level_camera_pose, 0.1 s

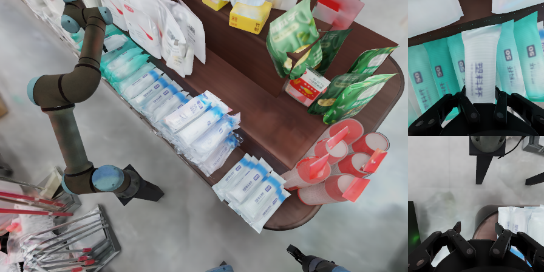R 346 947 -183, 0 100 0, -71 0 70, 88. L -661 895 946, 0 100 0, 52 0 -85, 68. Camera 1188, -4 93 36, 100 5 0
R587737204500600500429500570088 L335724487500600500552500415068

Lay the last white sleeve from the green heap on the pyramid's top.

L335724487500600499552499415028
